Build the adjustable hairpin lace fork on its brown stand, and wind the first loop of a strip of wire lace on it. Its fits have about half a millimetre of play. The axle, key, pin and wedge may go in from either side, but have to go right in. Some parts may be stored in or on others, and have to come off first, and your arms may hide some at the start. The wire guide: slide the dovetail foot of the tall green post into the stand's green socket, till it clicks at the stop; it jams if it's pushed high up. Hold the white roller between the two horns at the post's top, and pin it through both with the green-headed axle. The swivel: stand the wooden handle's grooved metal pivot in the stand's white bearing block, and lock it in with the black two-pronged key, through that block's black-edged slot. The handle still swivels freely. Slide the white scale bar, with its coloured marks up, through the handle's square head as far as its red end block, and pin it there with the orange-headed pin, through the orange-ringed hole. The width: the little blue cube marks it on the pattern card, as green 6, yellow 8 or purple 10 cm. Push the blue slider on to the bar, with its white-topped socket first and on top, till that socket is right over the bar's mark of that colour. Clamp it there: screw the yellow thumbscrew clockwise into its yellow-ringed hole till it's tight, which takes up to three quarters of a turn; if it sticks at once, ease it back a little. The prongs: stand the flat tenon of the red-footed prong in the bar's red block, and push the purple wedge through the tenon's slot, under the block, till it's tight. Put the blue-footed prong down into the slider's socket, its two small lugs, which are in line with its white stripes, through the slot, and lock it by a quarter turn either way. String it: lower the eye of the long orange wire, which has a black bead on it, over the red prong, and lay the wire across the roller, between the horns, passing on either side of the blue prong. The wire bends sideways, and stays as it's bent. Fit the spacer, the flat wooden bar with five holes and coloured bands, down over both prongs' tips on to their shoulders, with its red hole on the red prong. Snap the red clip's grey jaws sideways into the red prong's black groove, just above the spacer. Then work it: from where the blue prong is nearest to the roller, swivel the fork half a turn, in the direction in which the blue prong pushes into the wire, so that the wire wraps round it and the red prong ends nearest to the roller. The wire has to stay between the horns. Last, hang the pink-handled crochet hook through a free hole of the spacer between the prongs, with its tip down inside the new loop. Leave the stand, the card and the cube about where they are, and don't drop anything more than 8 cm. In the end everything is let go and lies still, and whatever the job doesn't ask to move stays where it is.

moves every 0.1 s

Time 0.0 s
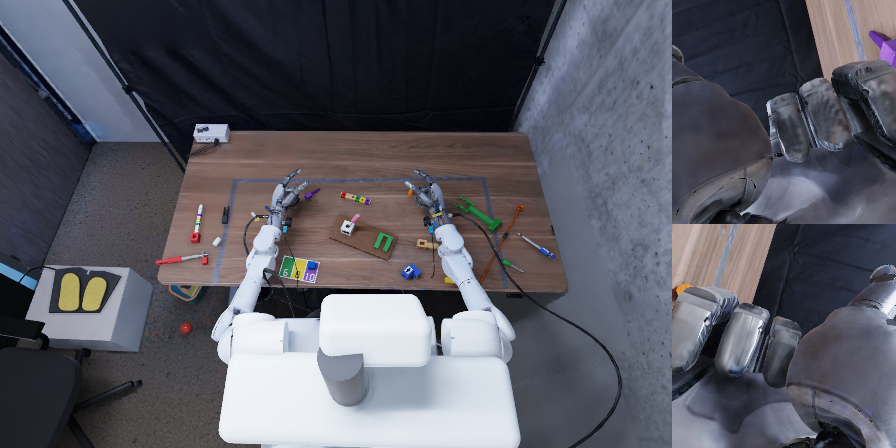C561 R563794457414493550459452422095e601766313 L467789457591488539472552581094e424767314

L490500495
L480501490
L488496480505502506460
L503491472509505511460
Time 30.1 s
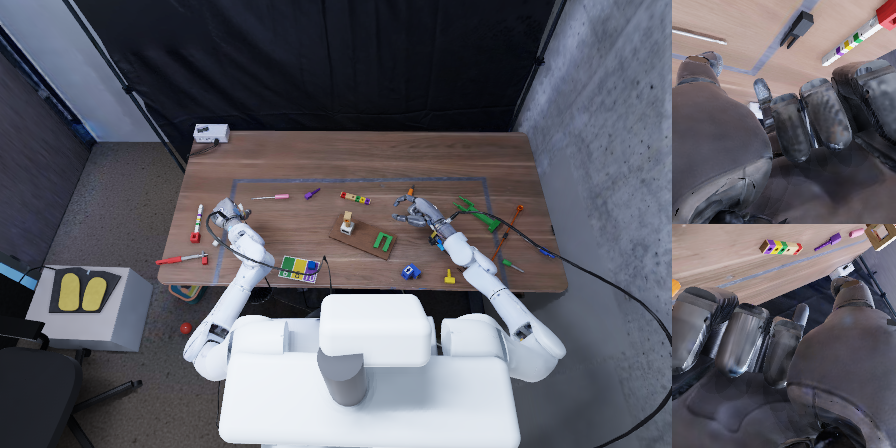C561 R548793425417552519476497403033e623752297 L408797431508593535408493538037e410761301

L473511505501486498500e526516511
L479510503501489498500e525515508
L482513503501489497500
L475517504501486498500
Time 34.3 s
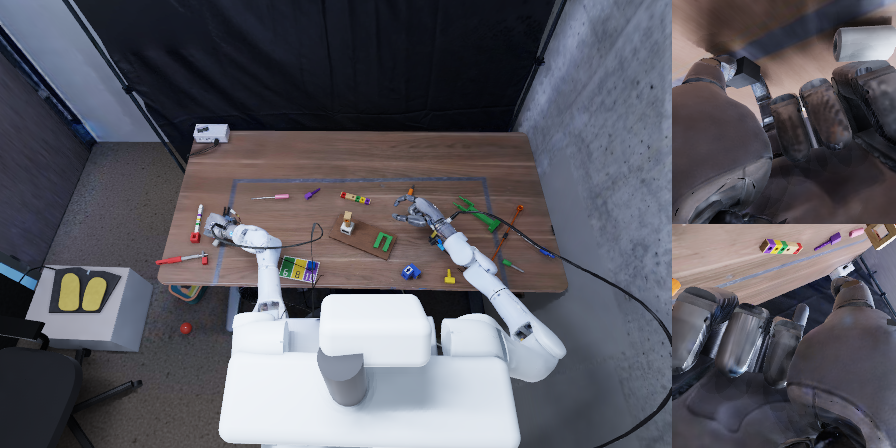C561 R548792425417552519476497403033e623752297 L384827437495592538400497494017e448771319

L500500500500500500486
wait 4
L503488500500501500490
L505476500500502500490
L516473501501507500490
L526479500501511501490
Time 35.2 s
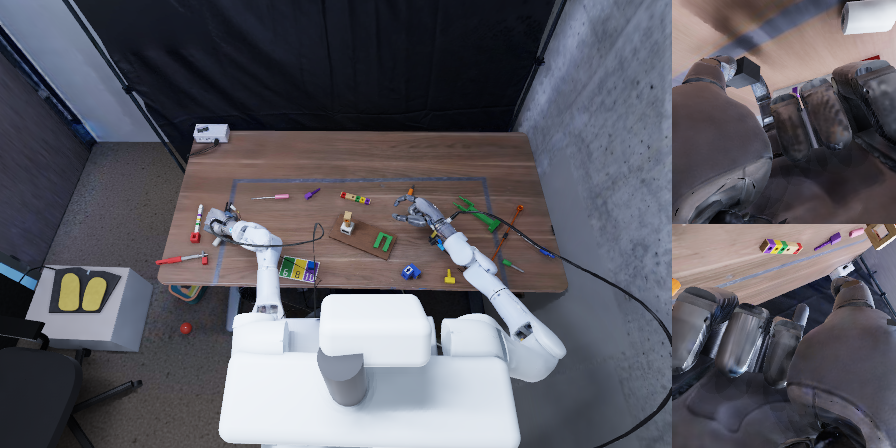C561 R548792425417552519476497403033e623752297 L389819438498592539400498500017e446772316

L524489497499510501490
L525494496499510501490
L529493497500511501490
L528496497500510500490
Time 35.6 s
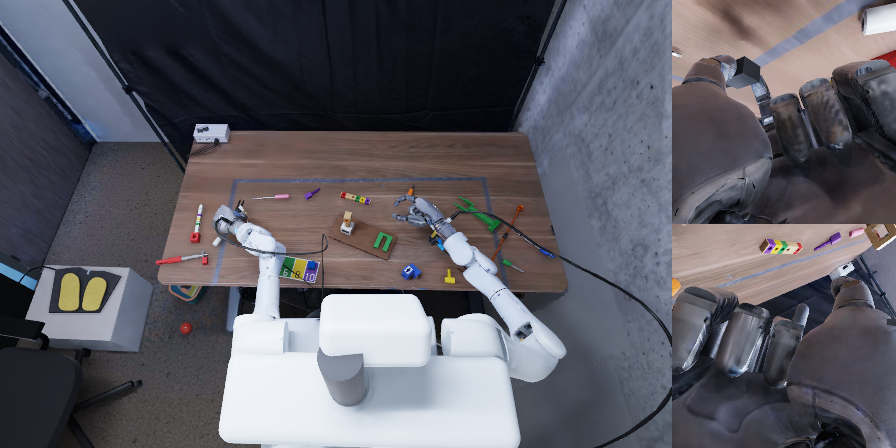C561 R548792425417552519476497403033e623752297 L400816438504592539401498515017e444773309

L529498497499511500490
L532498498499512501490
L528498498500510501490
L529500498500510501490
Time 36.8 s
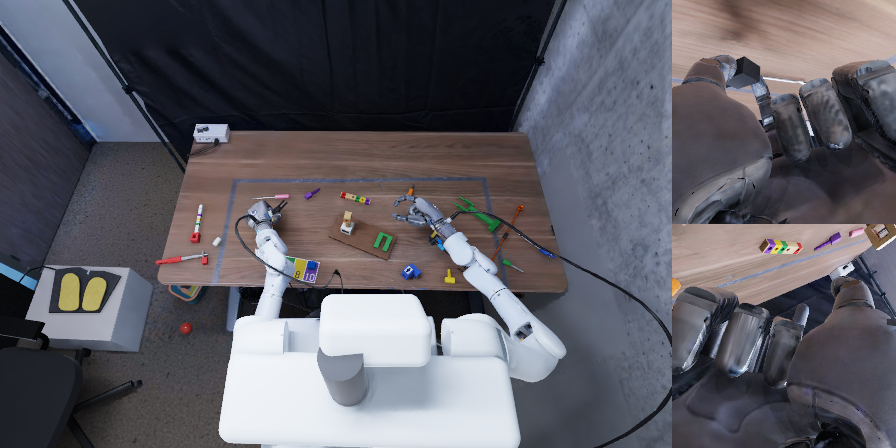C561 R548792425417552519476497403033e623752297 L437814437520592534417498556017e439774296

L528503498499510501490
L534504499499512501490
L530503499500510500490
L529504499500510500490
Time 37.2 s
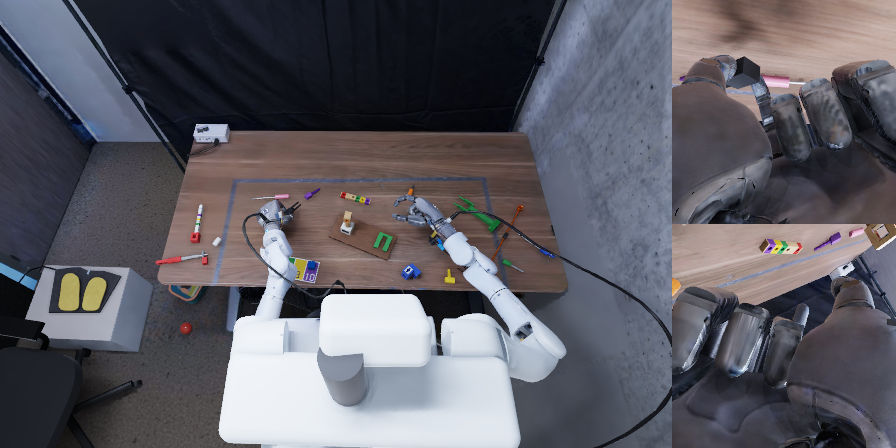C561 R548792425417552519476497403033e623752297 L448815437524592531425498566017e437774296

L532505499500511500490
L528506499500510500490
L525508499500509501490e491498504
L523508500500509501490
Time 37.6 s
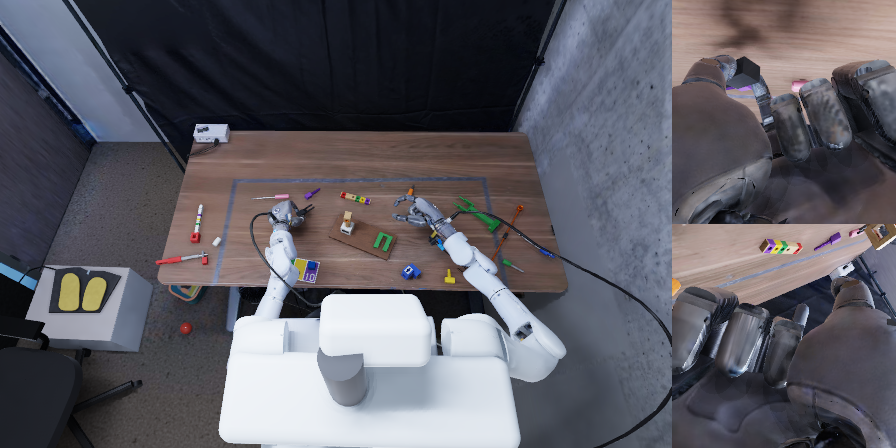C561 R548792425417552519476497403033e623752297 L461818437529592527436498576017e435774296

L523507500500509501490
L516505501500506501490
L511507501500505500490
L508509501500504500490
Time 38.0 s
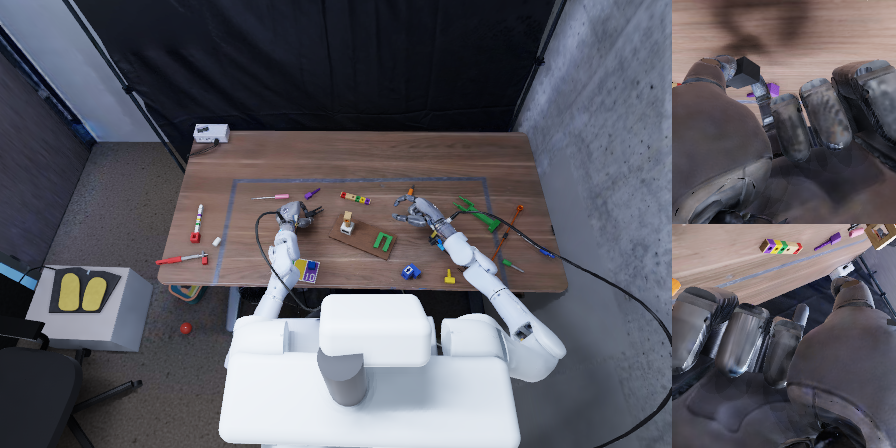C561 R548792425417552519476497403033e623752297 L468820437531592524443498582017e434773297

L504509501
L504507501500502501490
L505506501
L505506500500502500490
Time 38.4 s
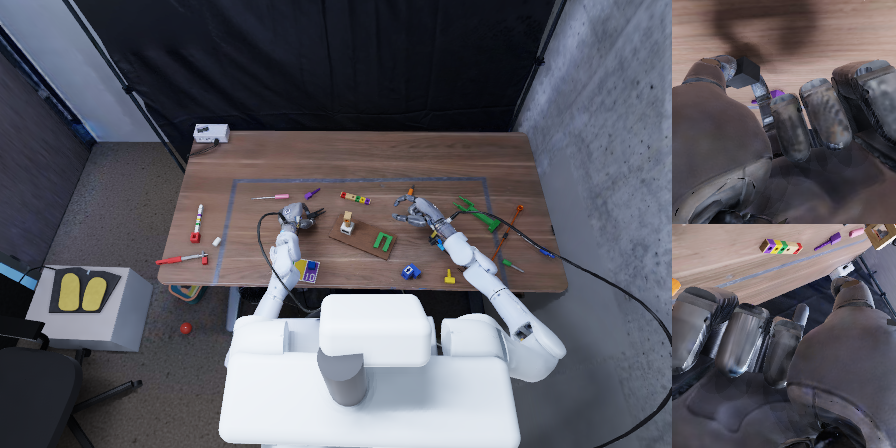C561 R548792425417552519476497403033e623752297 L469823437531592523444498583017e434773298

L505507500500502500490
L504506500500502500490
L502504501
hold
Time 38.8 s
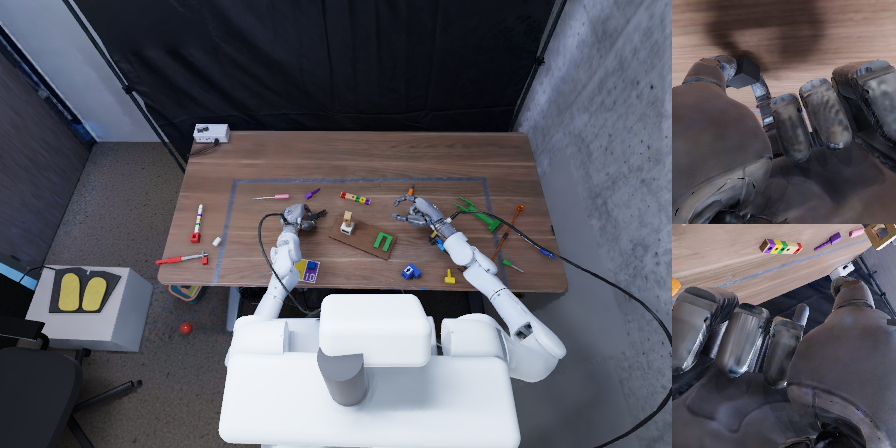C561 R548792425417552519476497403033e623752297 L471825437532592523446498584017e434773298

hold
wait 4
L500502500
L500505500
L500507499
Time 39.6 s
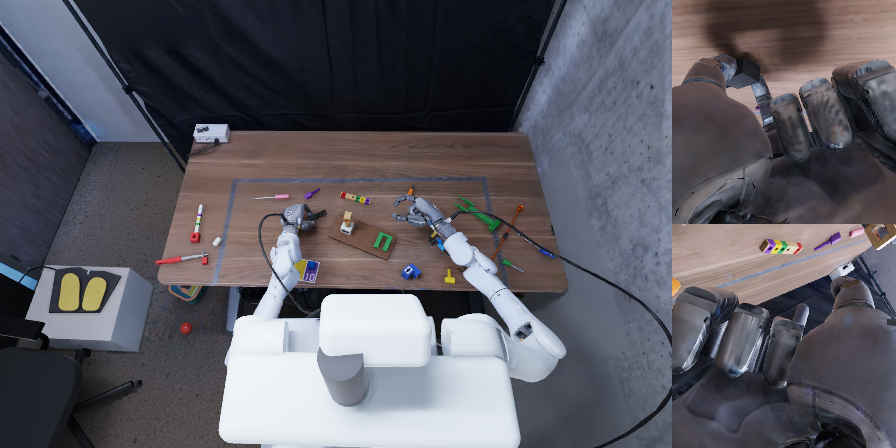C561 R548792425417552519476497403033e623752297 L471826437531592523446497584017e434773299

L500508499
L500505500
L501502500
hold
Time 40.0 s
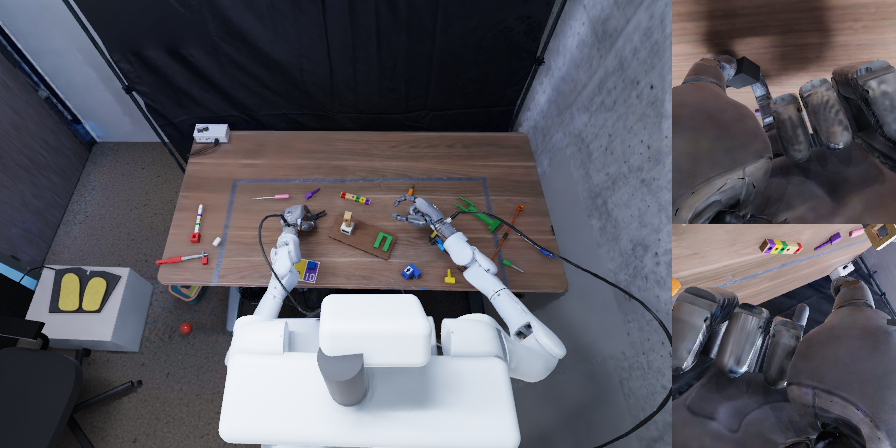C561 R548792425417552519476497403033e623752297 L471827437531592523446497584017e434773299

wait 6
R508492498 L500500499500500499519
R516484496500500498500 L500499499500500500519
R504479499502498490506 L498487498499501500514
R485478501503496484506 L496474497
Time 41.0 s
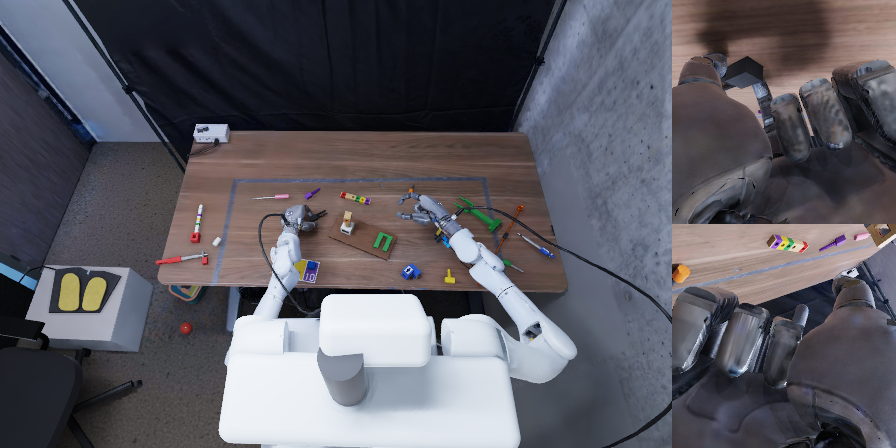C561 R550788424422560518477500403036e627747297 L471825436532592521447500585030e433773299

R471479502504495484500 L493462499496504497500
R469483503504495485500 L492460498492506495500
R475491502502496489500 L490465503494505496500
R475493502502496489500 L491462505495505496500
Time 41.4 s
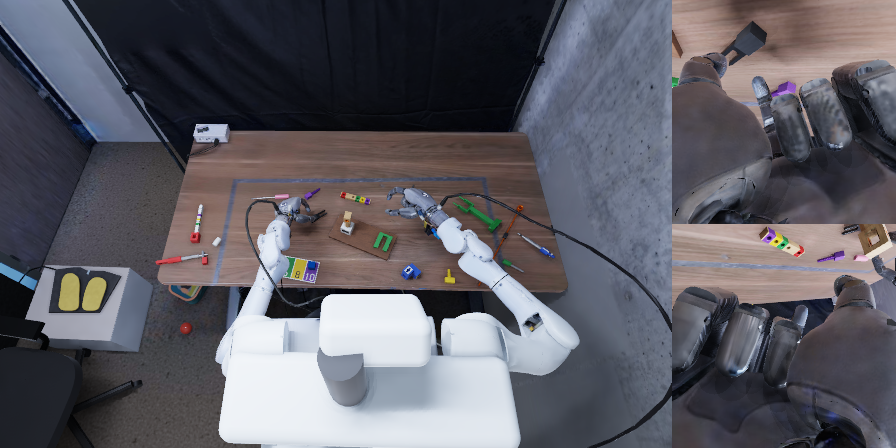C561 R540783425434574516484507402038e628745303 L470813434540591507454513588030e427770302

R472496503503496487500 L493461501492507495500
R473494502503496490500 L492463504495506497500
R472496503502496490500 L491461506495505497500
R472500504502496486500 L494461502492507495500
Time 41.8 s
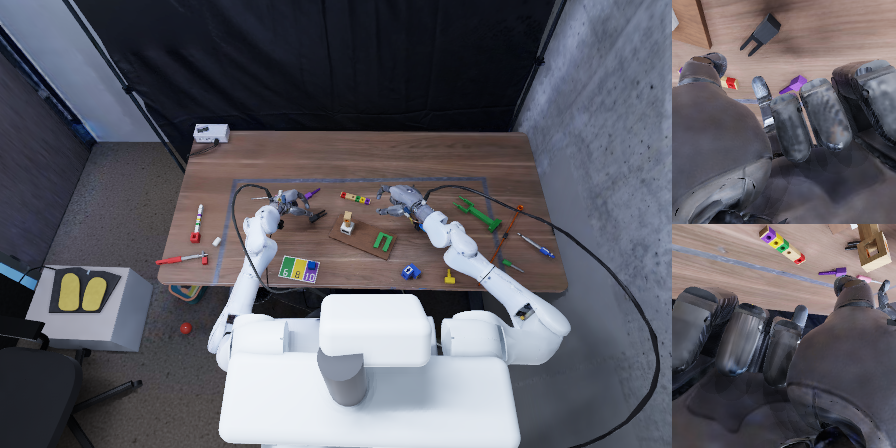C561 R532784426448584516490513401038e625746311 L470802432547588491464528589030e422766310

R473497502502496489500 L492463505495505496500
R472497502502496490500 L490462506495505496500
R471501504503496487500 L493462501491506495500
R473500502502496490500 L491465505494505497500
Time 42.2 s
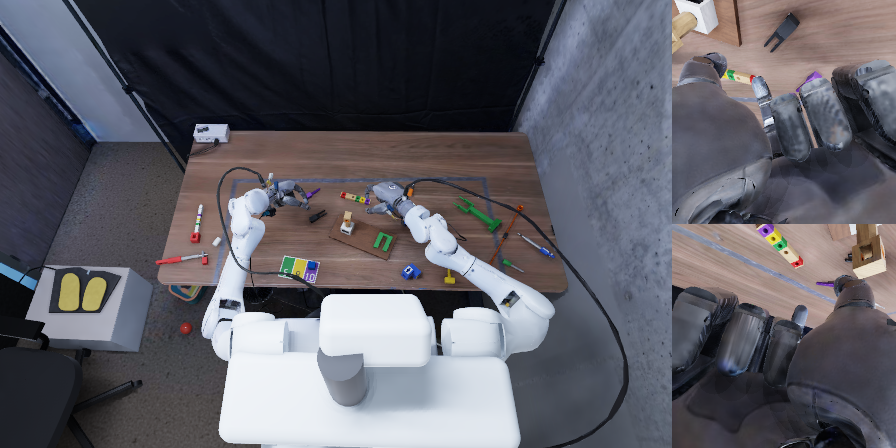C561 R522784427463591516497517401038e620748321 L468789431552582476475541587030e417761319

R472501501502495489500 L490462506495505496500e480475526
R472504503502496486500 L492461502492506495500e477469528
R473502502502496489500 L488467504494504498500
R474504502502496489500 L489465505494505497500
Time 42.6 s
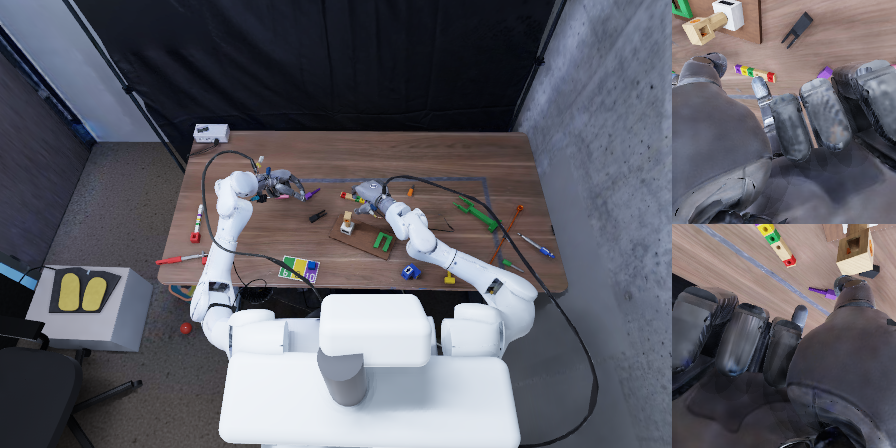C561 R513786428478596518505519402038e612749332 L467777430555575463485553584030e411751329

R474506504502496487500 L494463500491507495500e484466526
R475505502501496489500 L493467503494505496500e482466521
R476506503502496489500 L487466504494504498500
R475508504503496486500 L489463500491506496500
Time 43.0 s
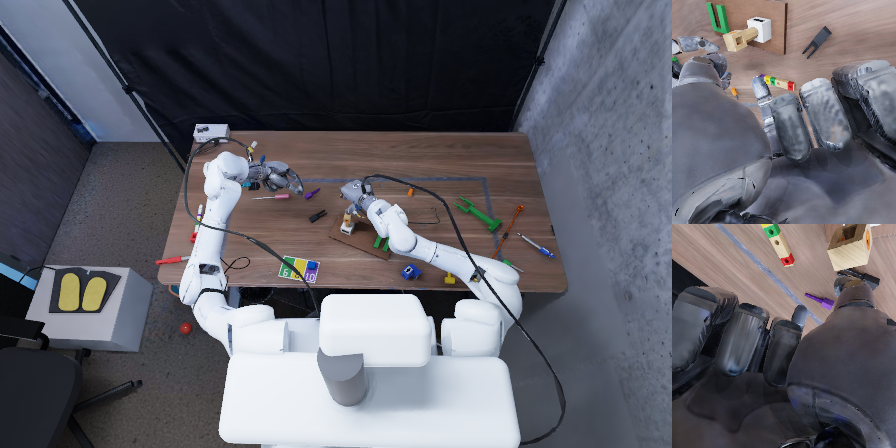C561 R504788430494598519513520403038e603749342 L466765428556564448497565576030e407740337

R476507501502497488500 L494466502494505496500
R477507502502497488500 L492465503495505496500e485457517
R476510504502496486500 L491463499492507495500e481444517
R478508503502496489500 L484469503494504499500
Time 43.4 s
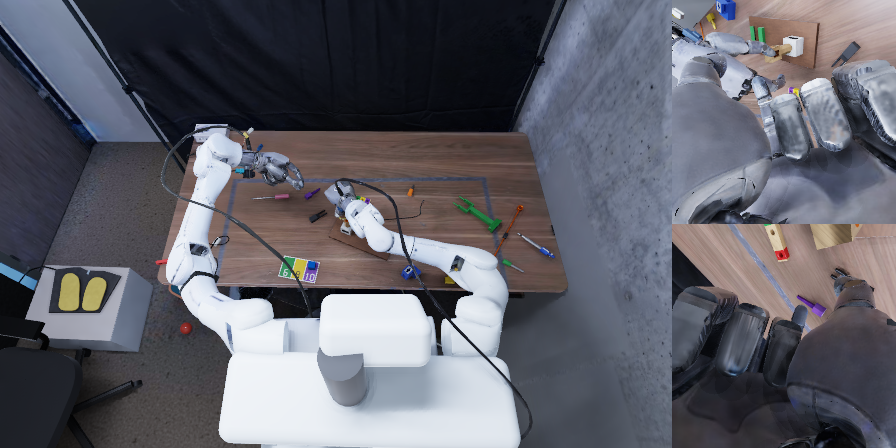C561 R494792430510597522522519404038e590747351 L465754427555552435510573567030e404726344

R477510504502496487500 L485480507
R473513505503496483500 L494490504
R467515504503494481500 L499498501e492486498
R469517504503494481500 Le491484497
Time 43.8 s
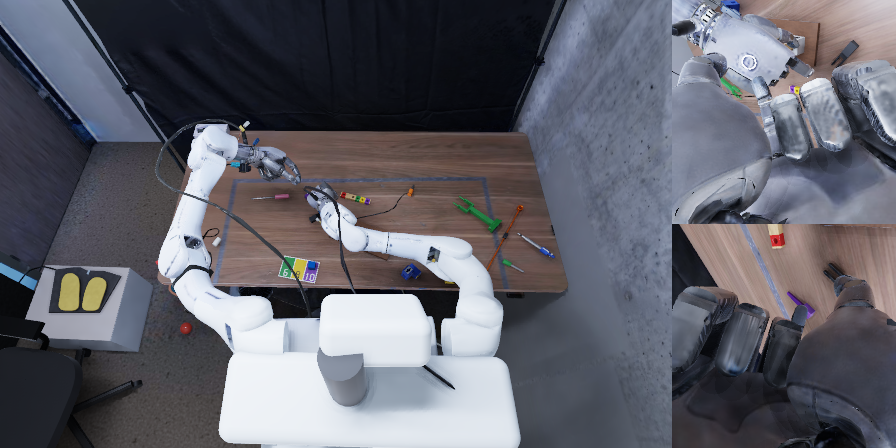C561 R483797431530592526532516407038e574744357 L464750428555552435510574567030e402720346

R473519506504495480500 L494499501
R474520505504496481500 L498496501
R485513504502497488500 L501499500
R490513504502498490500 Le493486498
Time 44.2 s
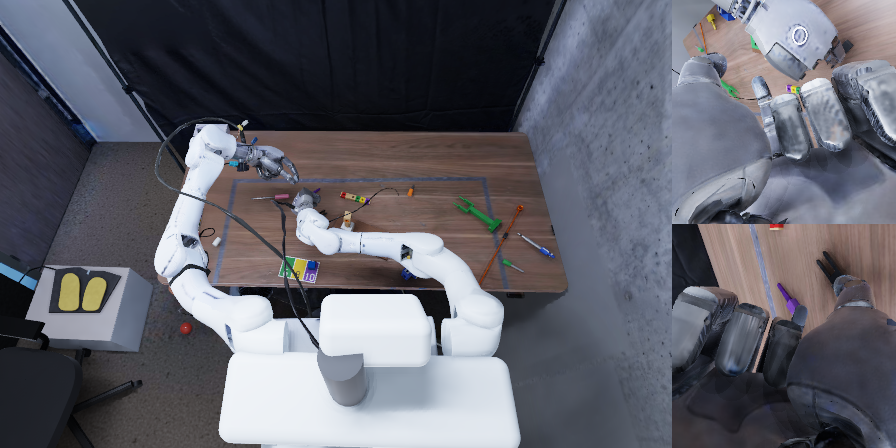C561 R475804432547582531540512409038e556740358 L463750428555553435510573568030e400717345

R490514506502498489500 Le493484498
R485514502502497489500 L496500501
R492508503502498492500 L499498501
R497508503502499495500
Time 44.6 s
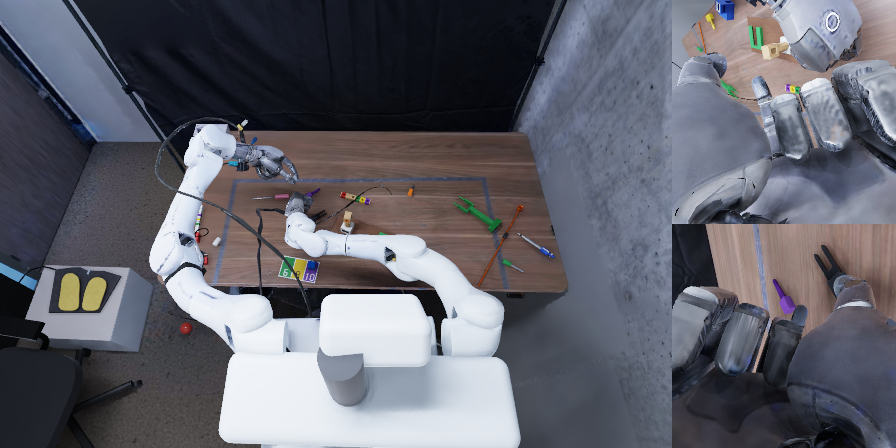C561 R470809433556575535544508411038e545739355 L462750428554553435509573568030e399714345

R498509503501499496500 Le495488499
R497510501501499496500 Le495486499
R498509501501499497500 L497499500
R498508501500499497500 L499498501
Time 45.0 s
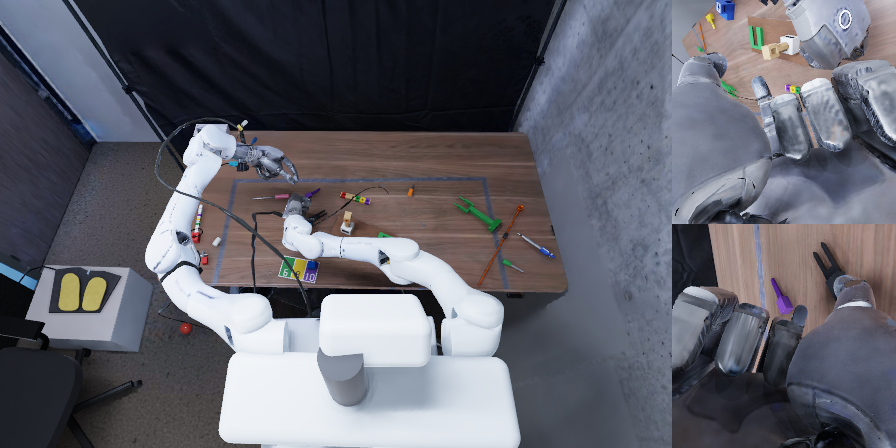C561 R470812434559572536545507411038e541738353 L462750428554553435509573568030e398711345

R498507501500499497500
R497507500501499497500
R498506500 Le497490499
R499503499 Le497490499
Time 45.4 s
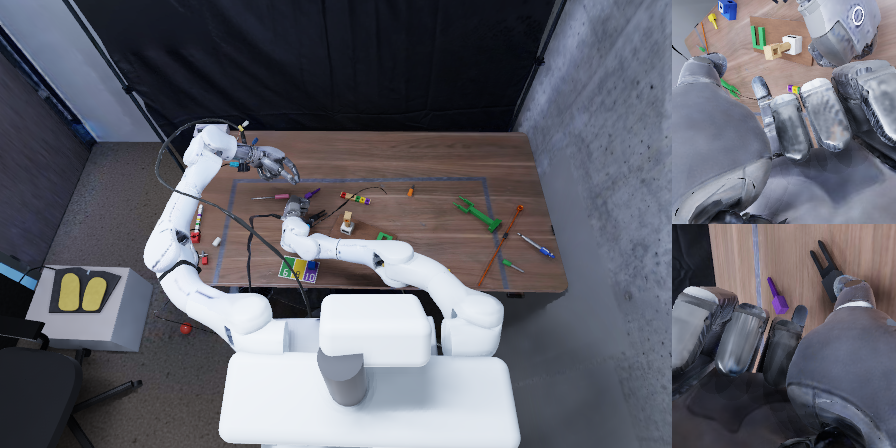C561 R469815434561570537546506412038e537738351 L463750428555553435509573567030e398710345

L498499500
L500498500
hold
hold
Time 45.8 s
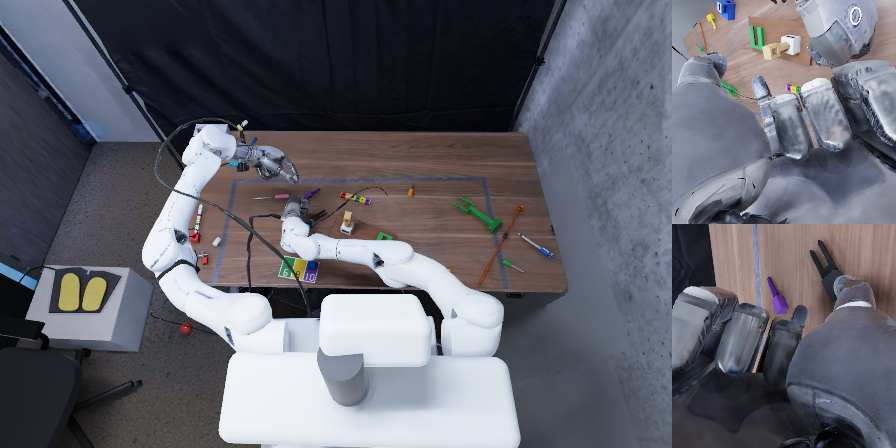C561 R469815434561570537546506412038e537738351 L463750428555553435509573568030e397709344

hold
hold
hold
R502510502500497500495
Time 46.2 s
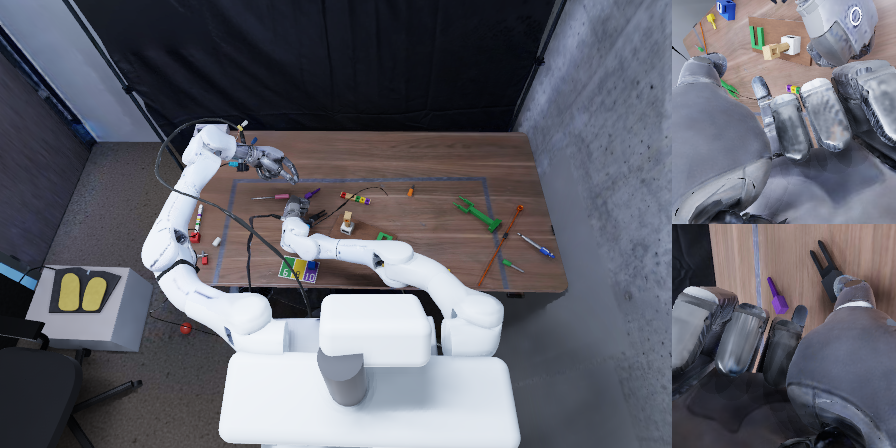C561 R469815434560570538547507412038e538739351 L463750428555553435509573568030e397709344

R504517504500495500495
R508518504499496500500
R506514503500497500500
R504512503500497500500
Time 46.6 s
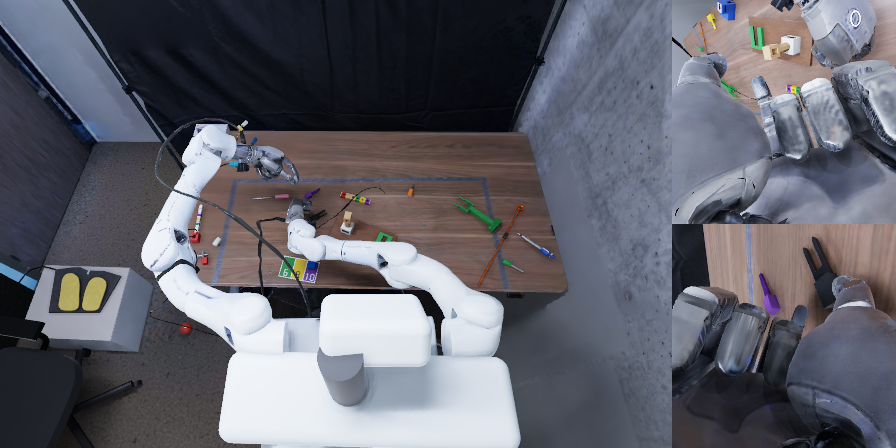C561 R470821436558570541552507415036e540741351 L463750428555553435509573568030e397709344

R503512502
R505509503
R503507501
R501507500
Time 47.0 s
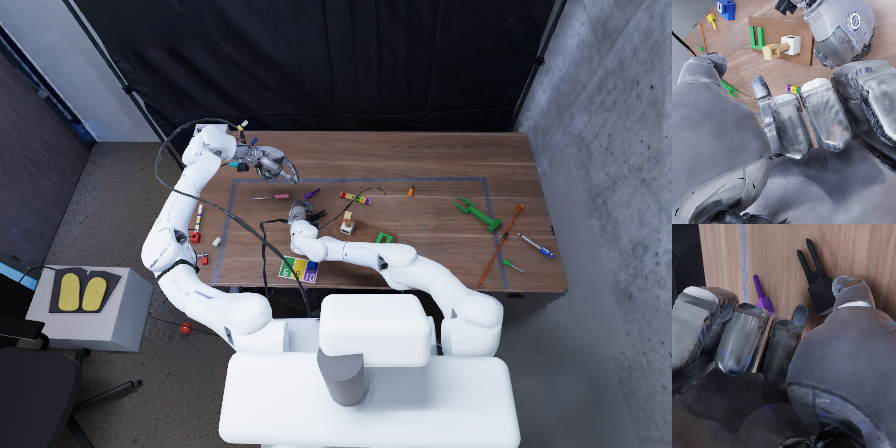C561 R471824437558570542553507415036e540742350 L463750428555553435509573568030e397709344

R501508501
R501507501
R501505500500499500492
R500504499500499500492
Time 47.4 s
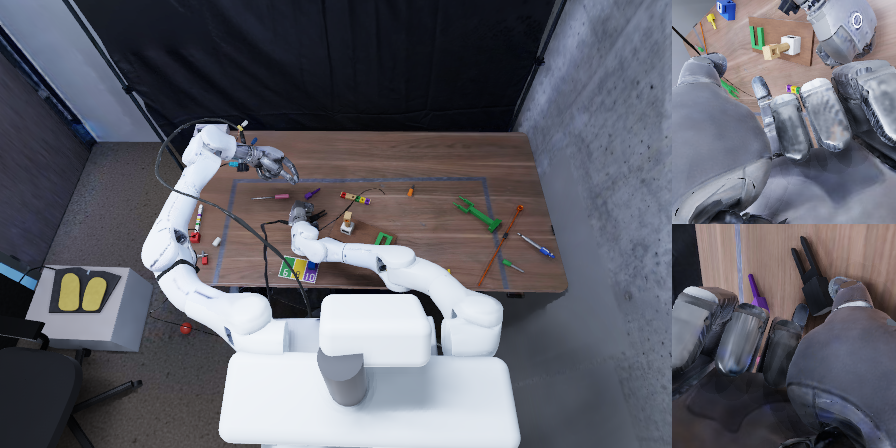C561 R471826437557570542553507416029e539742349 L463750428555553435509573568030e397709344

R501503500500500500471
R501502501500500500475
R499500500500500500486
R500500500500500500486
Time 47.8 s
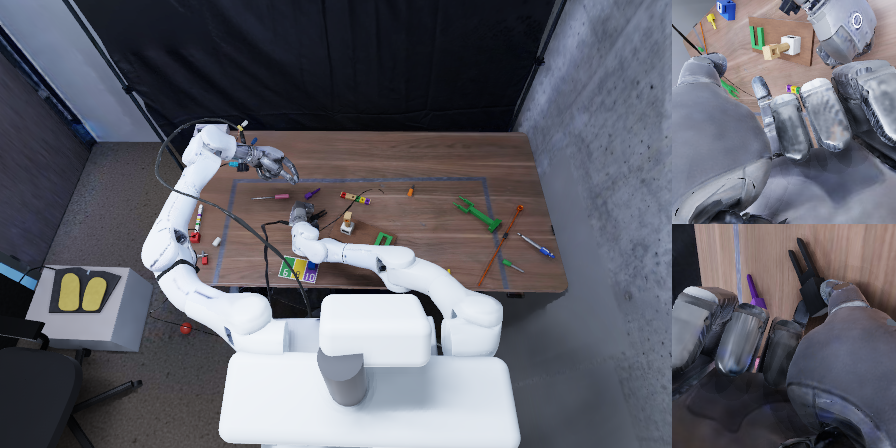C561 R472827437557570542553507416017e539742349 L463750428555553435509573568030e397709344

R500500500500500500486
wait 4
R500489500 L494494508
R500477500 L487488515
R500460498500496501490 L484476516501499498500
R501451495501493501490 L484468512502499496500
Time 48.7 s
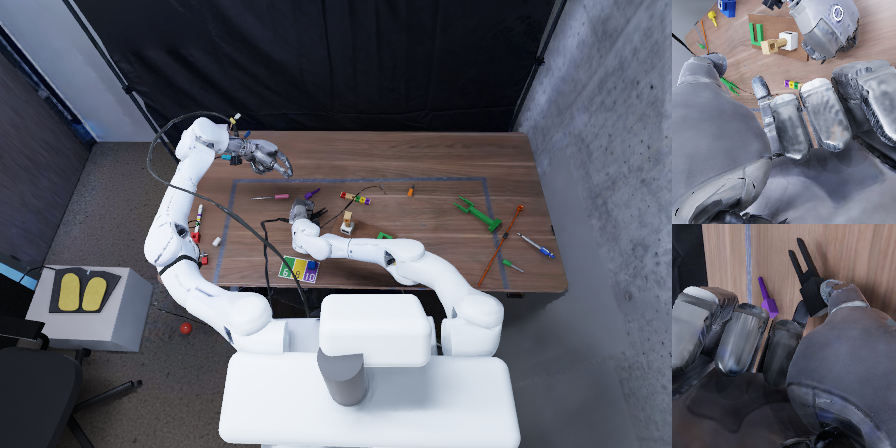C561 R473818435557570543555506417017e548741355 L457744432556552435510573568030e398707346

R505456488502492501490 L492487495503498494500
R505465481501490501490 L501509481503497492500e477502468
R507476479501491501490 L501527471501497494500e475505463
R509483477501491501490 L496535472501497496500
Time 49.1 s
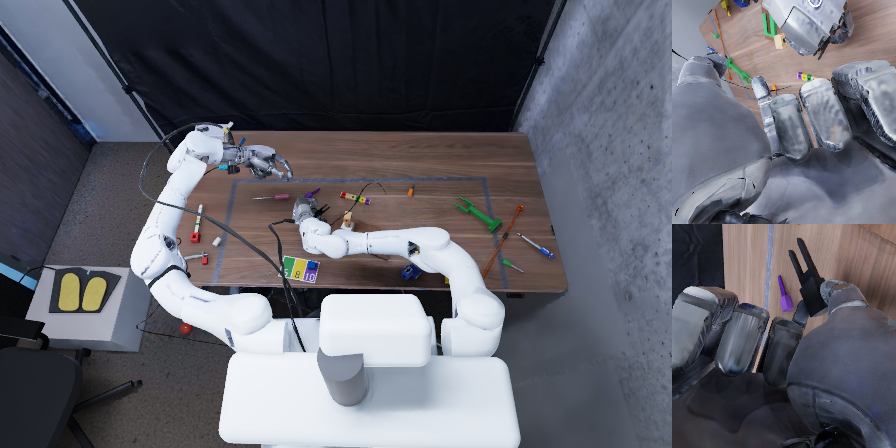C561 R477806428551570550564507424017e564737361 L458745426563550440515567572030e392707337

R511489471501491500490 L499534474502497494500
R513493472501491500490 L500534476501497494500
R512499470500491500490 L499537476501497494500
R514503470500491500490 L500537477501497493500
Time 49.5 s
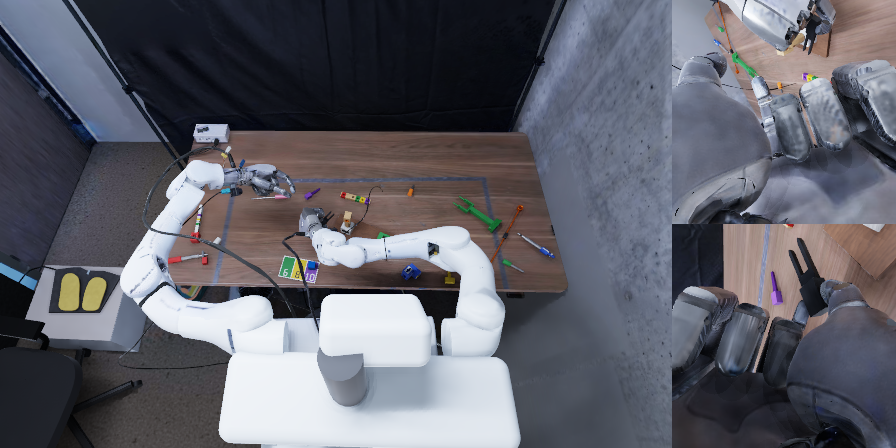C561 R482804418545569556573508432017e577737361 L460756419570546446519562576030e387711327

R512505471500491500490 L500537478500498494500
R513511472500491500490 L501539478500498494500
R513516471500491500490 L502539480502497493500
R513518472500492500490 L502539480501497494500
